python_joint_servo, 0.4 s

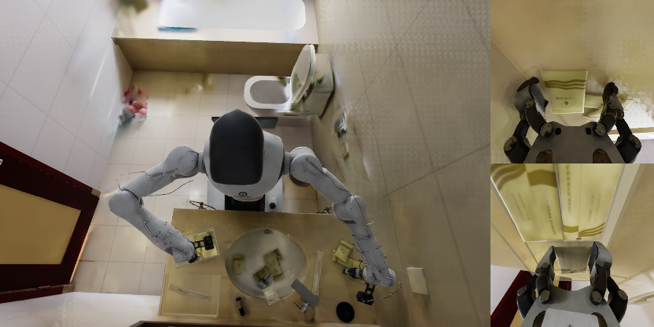R joints 2 -32 -28 -107 -47 -43 47, 335 -257 19, -1 3 -100, 95 30 0, 66. L joints 35 -42 -44 -32 34 -37 -65, 418 594 3, 4 -1 -100, -24 -97 0, 108. Camera 387 19 1372, -39 -1 -92, -3 100 0
right.servo_j([0.039, -0.567, -0.483, -1.860, -0.829, -0.759, 0.824])
right.gripper.move(0.066)
left.servo_j([0.615, -0.726, -0.764, -0.553, 0.594, -0.653, -1.130])
left.gripper.move(0.108)

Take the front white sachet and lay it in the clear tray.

right.servo_j([0.051, -0.572, -0.497, -1.860, -0.825, -0.754, 0.822])
right.gripper.move(0.079)
left.servo_j([0.614, -0.724, -0.765, -0.558, 0.591, -0.652, -1.138])
left.gripper.move(0.109)
